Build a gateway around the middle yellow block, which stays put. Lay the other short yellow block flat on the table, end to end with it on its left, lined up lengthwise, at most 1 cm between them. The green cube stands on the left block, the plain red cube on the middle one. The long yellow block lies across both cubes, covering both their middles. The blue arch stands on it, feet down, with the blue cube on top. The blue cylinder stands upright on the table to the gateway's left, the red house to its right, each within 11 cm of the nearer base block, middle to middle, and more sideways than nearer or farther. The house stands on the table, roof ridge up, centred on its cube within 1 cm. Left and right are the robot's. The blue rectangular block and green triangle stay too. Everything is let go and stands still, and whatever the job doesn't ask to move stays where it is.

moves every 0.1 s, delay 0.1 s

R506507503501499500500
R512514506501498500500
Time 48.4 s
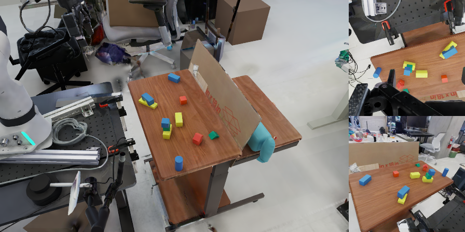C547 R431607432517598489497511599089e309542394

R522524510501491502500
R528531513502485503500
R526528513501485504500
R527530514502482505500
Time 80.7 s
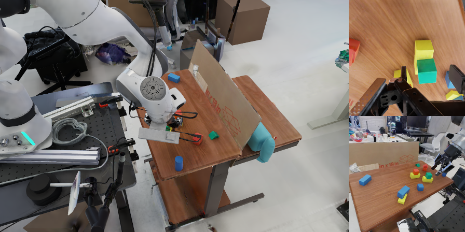C547 R491691414507592538401500517061e416540389

R499520500
R500532500
R502542500500501500500
R504541500
R505537500
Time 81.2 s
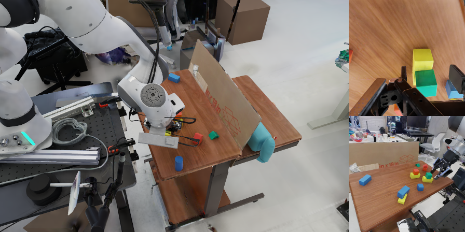C547 R490698414506592538401499517061e420544388

R506524500
R506513500
R506504499
R505500499
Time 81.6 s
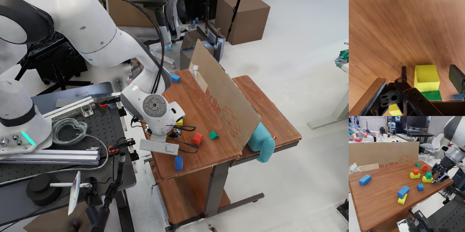C547 R491706414506592539402499517061e425550385

R503498499499500499460
R502499499499500499460
R501499499499500500460
R500500499499500500460
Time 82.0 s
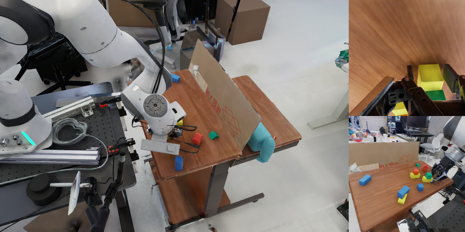C547 R492706414506592539402499518041e425551385

R500500499499500500464
R499500499499500500472
R499500499499500500472
R499500500500500500472
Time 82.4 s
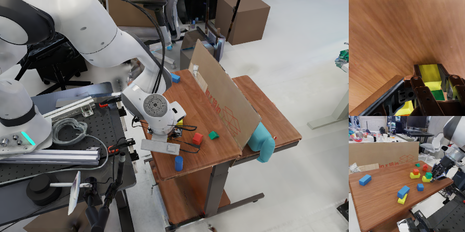C547 R492706414507592539402500518028e425550385

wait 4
R499491500
R499483500
R499464500
R497446500
R494427501
R491415501
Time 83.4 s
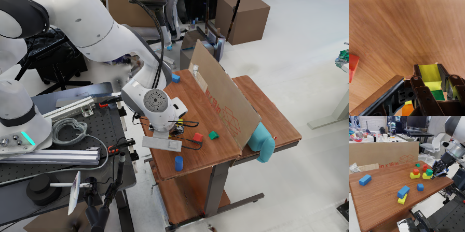C547 R495697414509592539402502517028e420544388

R490418501500507503490
R489427500499513503490
R491443502499520504490
R493454505500525504490
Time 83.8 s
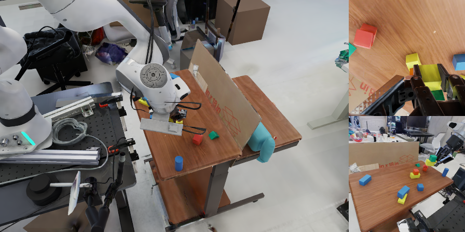C547 R497677414512592538403503525028e409534393

R499464509501527504490
R505470510501529503490
R510477510501529502490
R513482510501530501490
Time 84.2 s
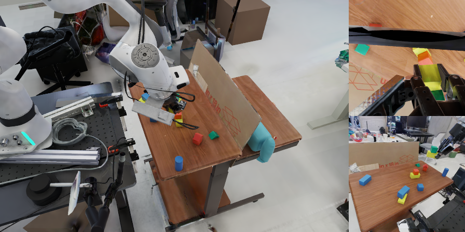C547 R499666416520592533414500552028e401529398

R515486511500530501490
R516489511500530501490
R517493511500530501490
R518496509500530501490
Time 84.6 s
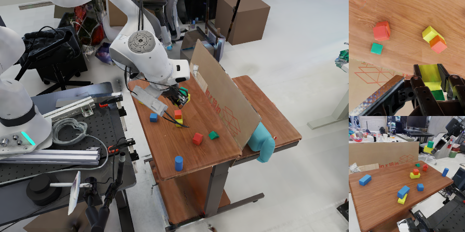C547 R505663420529592526433500575028e400528401

R519500507500529501490
R520504507500529501490
R522506509500529501490
R524506510501529501490
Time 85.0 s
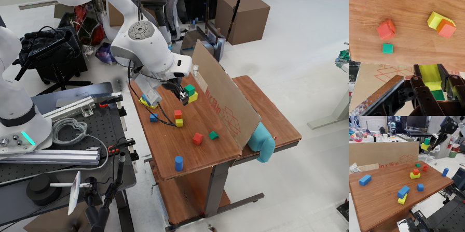C547 R510662422535592516458500591028e402529406

R525506513501529500490
R526506514501530500490
R524507515500530500490
R523507517500530500490
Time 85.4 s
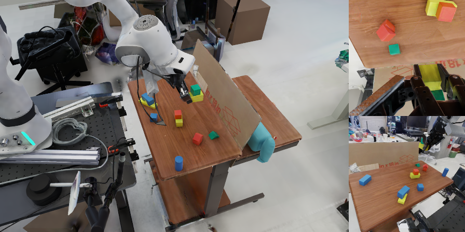C547 R514663426538592508482499598028e405531413

R521507518499529500490
R518508518499529500490
R513508518498529501490
R509508518498529501490
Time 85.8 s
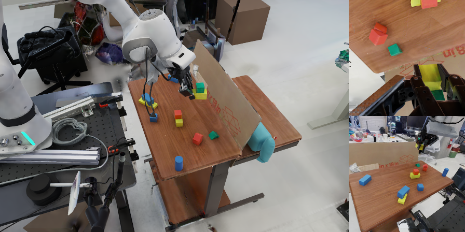C547 R518665434539592496514498599028e405536428

R506507517498530501490
R503506517497530501490
R499505515497530502490
R497504514497530501490
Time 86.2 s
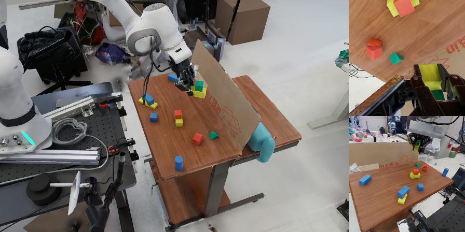C547 R517667441536592486542497591028e402540441

R495503513497530501490
R493503513497530501490
R492503513497531501490
R491503513497531501490
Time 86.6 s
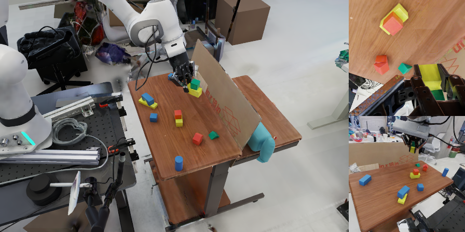C547 R514668447529593477565498576028e398545451

R491504514497531500490
R491504514497531500490
R490506514497531500490
R490507514498531500490
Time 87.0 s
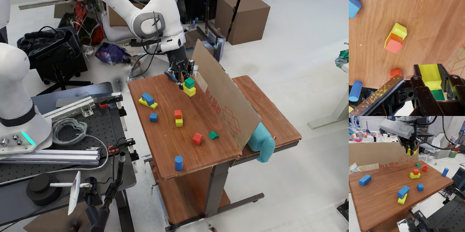C547 R509670452521593469584499554028e395550458

R490509514498531500490
R490511514497531501490
R490515513497531501490
R491520513497531501490
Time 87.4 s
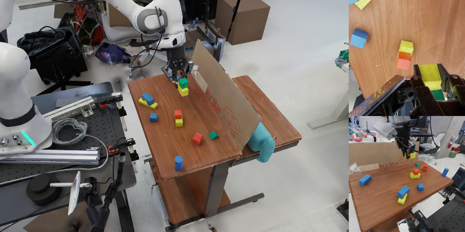C547 R506674456512593465595499530028e395555463

R494530510497523501490
R497540507498514501490
R498548504498508501490
R500539501498506501490
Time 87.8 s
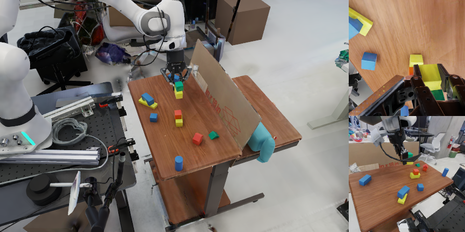C547 R503682460505593462599500512028e397562467

R504536501499504500490
R506533502500503500490
R506531502501503500490
R506528502501503500490
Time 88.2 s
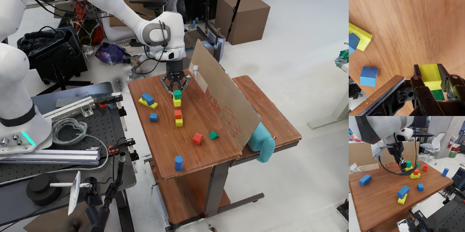C547 R502693460503592461599501510028e399569470

R506520502501503499490
R506517502
R505515503
R504514503
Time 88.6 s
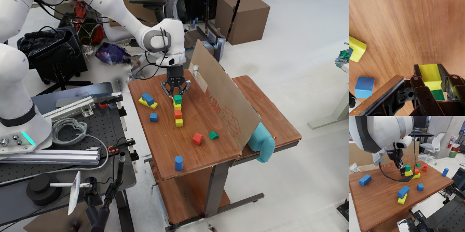C547 R502699459504592461599500510028e402573470

R504514502
R504512502
R504509501
R504507501
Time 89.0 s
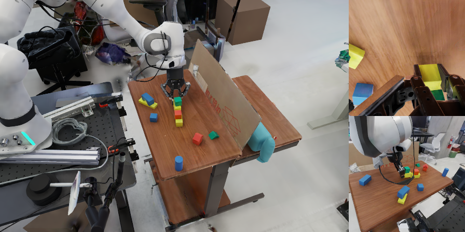C547 R502703460504592461599500510028e402575471

R504505500
R504505499
R504504498
R504504497
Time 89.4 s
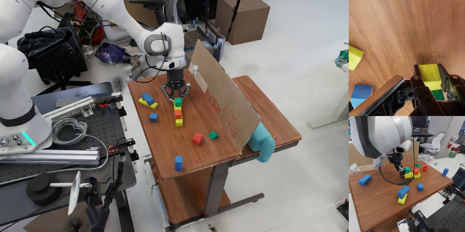C547 R502703459504592461600500510028e403575471

R503504498
R503505498
R502504499
R502504500
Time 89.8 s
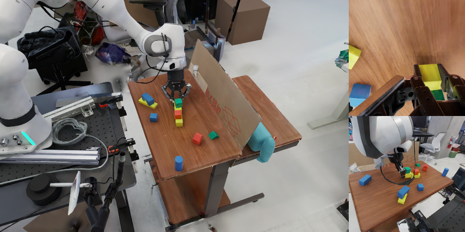C547 R503704458504592461600500509028e403575470

R501504501
R501504501
R502503501
R502502501
R502501501
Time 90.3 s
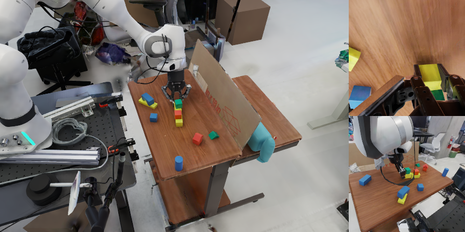C547 R503704458503592462600500508028e404576470

hold
hold
hold
hold
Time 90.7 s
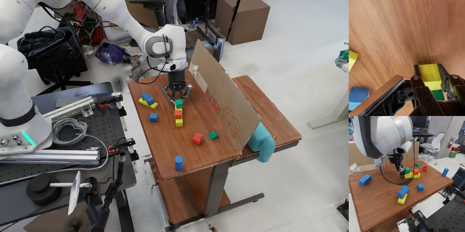C547 R504705458503592462600499508028e405576470

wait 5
R499500499
R499502499
R499502499499500501539
R499502499499500501539
R499501500500500501539
R500501500500500500529
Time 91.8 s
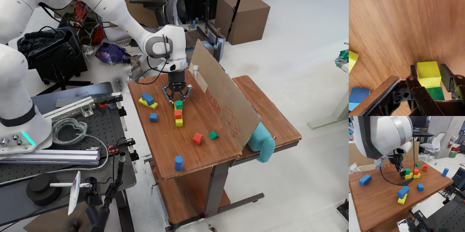C547 R503705458503592461600500508047e405576470

R500500500500500500520
R500500500500500500510
hold
hold
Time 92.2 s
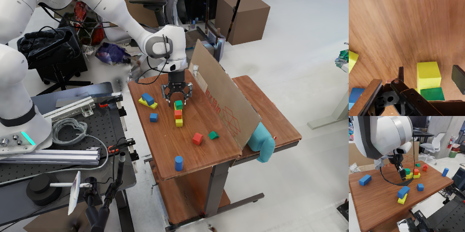C547 R503705458503592461600500508067e404576470

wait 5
R500489500
R500477500
R500455499
R499435498
R503431480502498501500
R505435462506496502500
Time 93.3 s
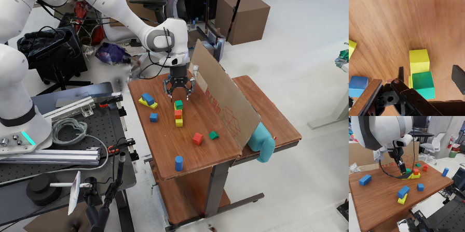C547 R507693458504592461600498507067e404571468

R505456449507495503500
R504474444508494504500
R506486447508493503500
R503493462507493501500
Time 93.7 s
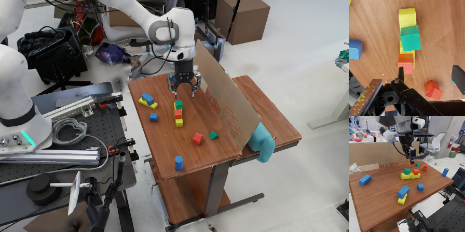C547 R512682442502594467600500508067e406561461

R503497467507492501500
R502498468508492500500
R504498464508492500500
R502497470508493500500
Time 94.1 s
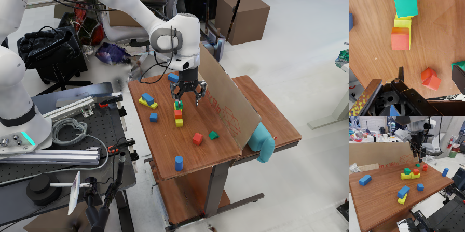C547 R515682431502596472599501512067e411557454

R500496468509493500500
R498496467509493500500
R496496463510493500500
R495496471509494500500
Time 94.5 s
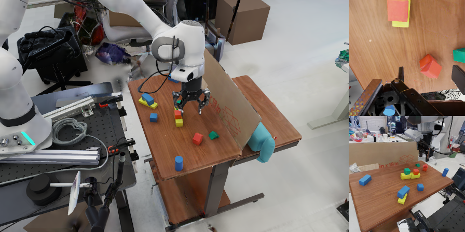C547 R516682420502597476599502515067e415555447

R492496469509494500494
R489496468509493500494
R487497464509493500500
R488497471508494499500
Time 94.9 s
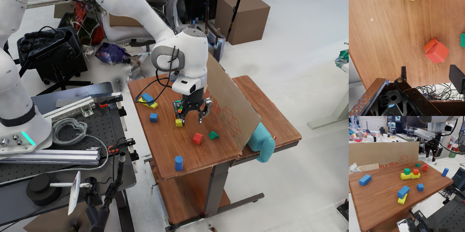C547 R516681407500599484598503519061e419552438

R485496470508494499500
R482496469508493499500
R479497465509493499500
R482497472507494499500
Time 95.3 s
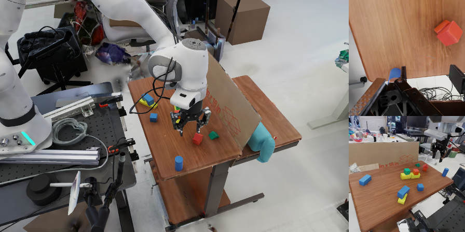C547 R513681397499599489598503522061e420549431

R481499471507494499500
R481501471507494499500
R481503472507494499500
R482503472506494499500
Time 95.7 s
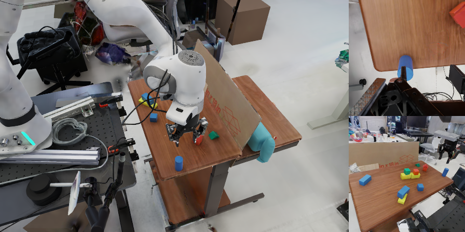C547 R509682384498600496597503525061e422547423

R486501483504495498500
R488505492503496498500
R490509499502496498500
R491512501501497498500
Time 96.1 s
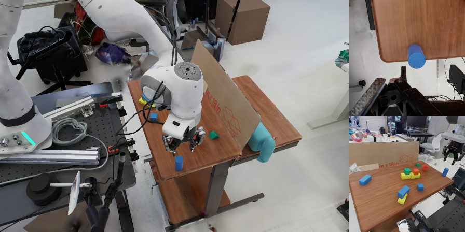C547 R506684379498600500596502527061e423547418

R493513499500497497500
R494513496500497497500
R494514495499497498500
R494514493499498498500
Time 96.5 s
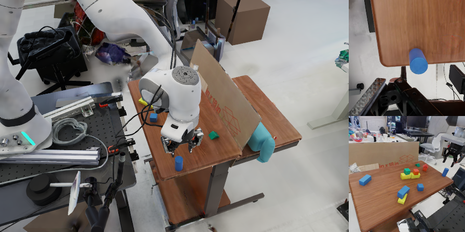C547 R506686379498600501596501528061e423547417

R495513493499498498500
R496512494499498498500
R496509495498497498500
R497507496498497498500
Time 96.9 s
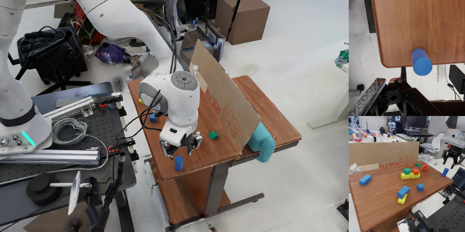C547 R505689378498600502596502527061e425548417

R498505497498497498500
R498504497499497498500
R498503497499498498500
R498503497499498498500
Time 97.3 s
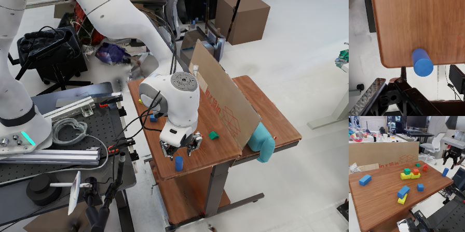C547 R505689378498600501596501528061e425549417

R497503497
R496503498
R497501499
hold
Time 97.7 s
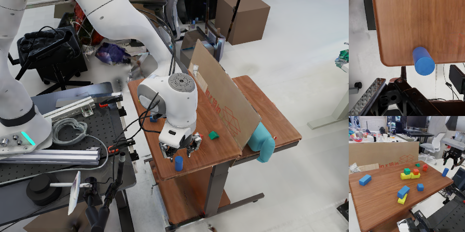C547 R504690377499600500596500529061e425549417

hold
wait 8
R500509502
R499519502
R500527501
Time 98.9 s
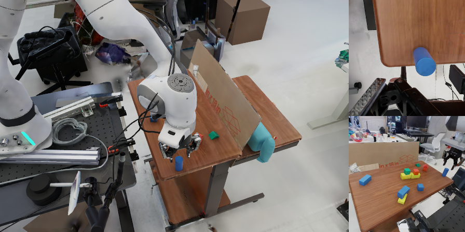C547 R504691378500600501596500529061e425549416

R501532498
R502527496
R503519496
R506512496
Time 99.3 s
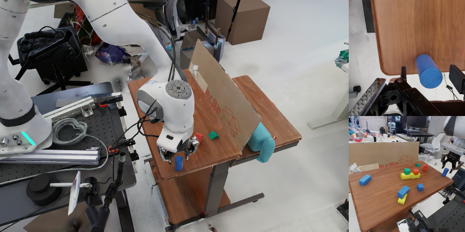C547 R503697378500600501596500529061e427551416

R507507497
R507506497499499500460
R506506497499499500460
R505507497499499500460
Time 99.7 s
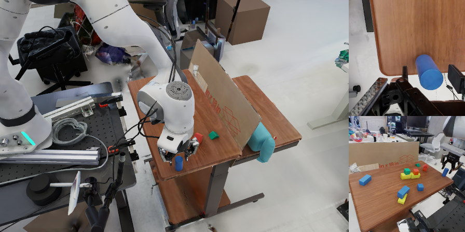C547 R503698378500600501596500529053e428552416

R503506498499500500460
R502504498499500500463
R501503499499500500471
R499503499499500500471
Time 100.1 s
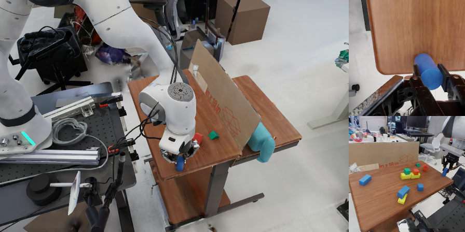C547 R505698378500600501595500530030e429553416

R499503499499500500471
R499503499
R498503499
R498503500
R498503500
R498494500
R498486500
R498469506
R497452512500499501490
R496446526500497501490
R491447539502497502490
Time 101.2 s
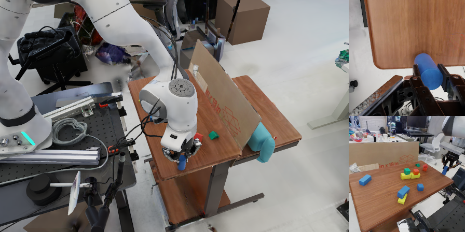C547 R507694378502600498595499532030e427552417

R484453547502497503490
R480465537502499503490
R479473537501499503490
R478479538501498504490
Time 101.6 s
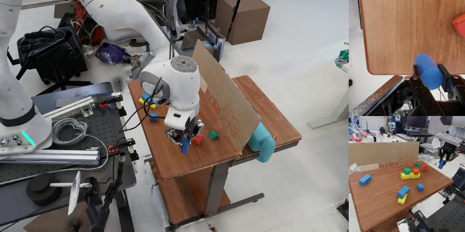C547 R509684391503600499593497536030e421545421

R479481544501497504490
R481482536501498503490
R481482538501498503490
R482483540501498503490
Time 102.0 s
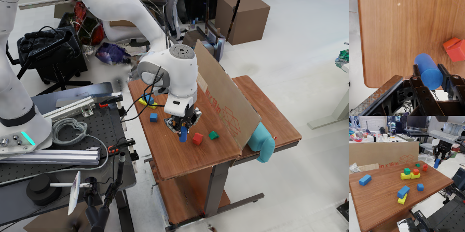C547 R508683401503600499592498540030e418544424

R482483544501498503490
R482484537501499503490
R482484538501498503490
R482484540501498503490
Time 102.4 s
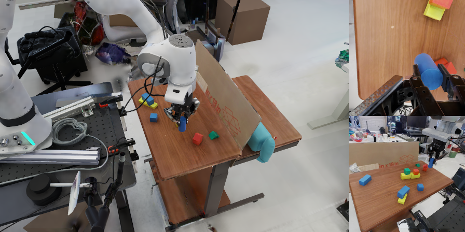C547 R507681414503600499590498544030e415543428

R482483544501497503490
R483484536501498503490
R484484537501498503490
R484484538500498503490
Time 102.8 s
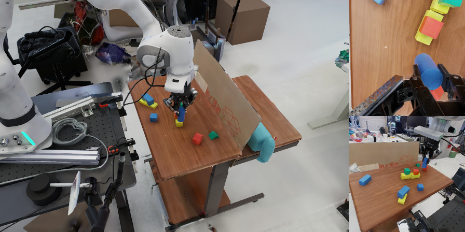C547 R506681425503600500588498547030e413542431

R485483543500497503490
R487483535500498503490
R488483537500498503490
R489483537500498504490
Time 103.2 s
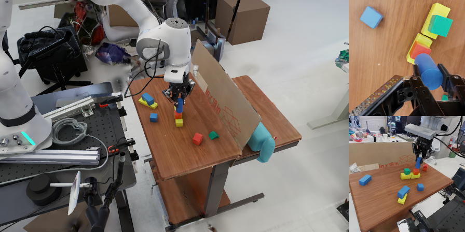C547 R505680437503600500586497551030e411542434

R489483542500497504490
R490484533499498503490
R490488534499498503490
R490491535498498503490
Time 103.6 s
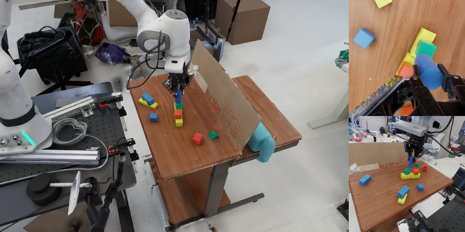C547 R504678450503600502584497555030e410542436

R491494540498497503490
R493495531498498503490
R494505529497498503490
R495513527497498503490
